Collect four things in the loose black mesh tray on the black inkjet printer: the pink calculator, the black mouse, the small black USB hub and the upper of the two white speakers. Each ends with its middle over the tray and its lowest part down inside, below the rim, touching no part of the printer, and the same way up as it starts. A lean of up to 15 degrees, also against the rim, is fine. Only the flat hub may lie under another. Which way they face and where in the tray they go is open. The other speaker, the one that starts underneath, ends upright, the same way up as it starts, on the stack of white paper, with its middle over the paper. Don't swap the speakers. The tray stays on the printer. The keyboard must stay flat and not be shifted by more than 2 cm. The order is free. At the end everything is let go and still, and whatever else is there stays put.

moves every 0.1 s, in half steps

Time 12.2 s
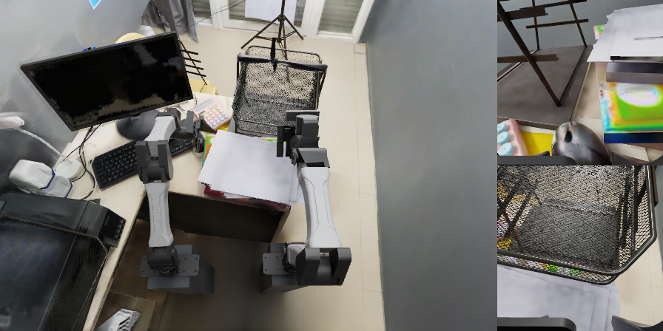C563 R538693367498568573600501502074 L466742405597525506503513401073

L504494496
L504494498
L504494498
L504498498
hold
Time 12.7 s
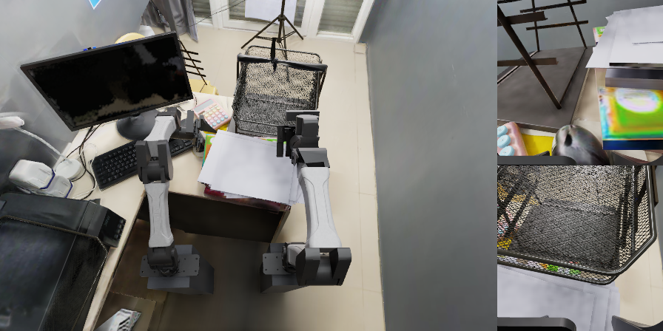C563 R538693367498568573600501502074 L467741404597525506502514401073

hold
hold
hold
hold
L500500500500502500460
L498500500500502500460
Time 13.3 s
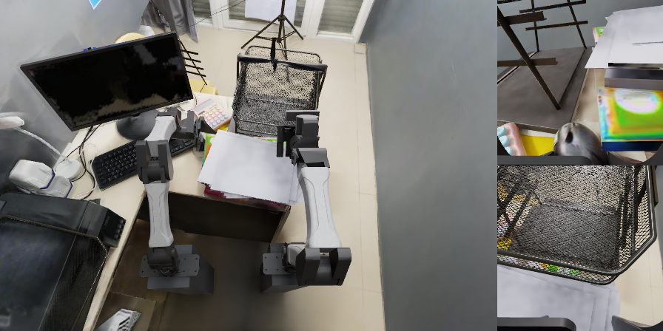C563 R538693367498568573600501502074 L467741404597524506502514401061

L500502500500500500460
L500506502500500500460
L500510500500500500460
L498508500500500500460
L500508500
L498506500
L500508500
L500506500
L500506500
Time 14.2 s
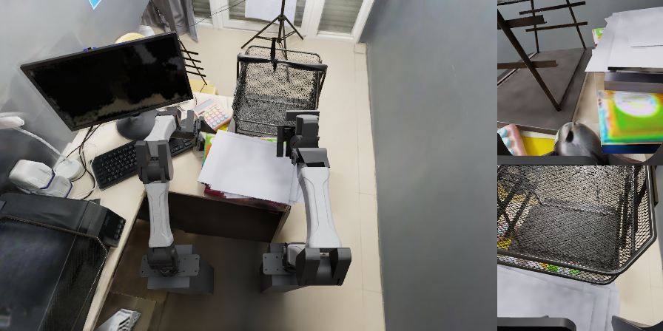C563 R538693367498568573600501502074 L467740404597524505502514401060

L500506500
L500506498
L498506498
L500506498
L500506498
L500506498
L500504498
L500504500
hold
